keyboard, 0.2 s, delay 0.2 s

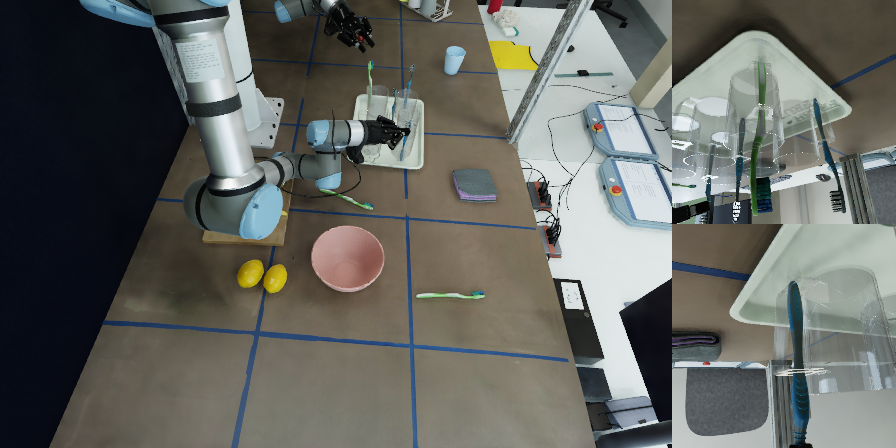R 228 838 935, 89 28 35, -34 -8 94, 6. L 119 771 1302, 64 47 -61, 72 -7 69, 42. Camera 985, 1 82 57, 100 -1 0

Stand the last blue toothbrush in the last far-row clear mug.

R> x6 L> x1
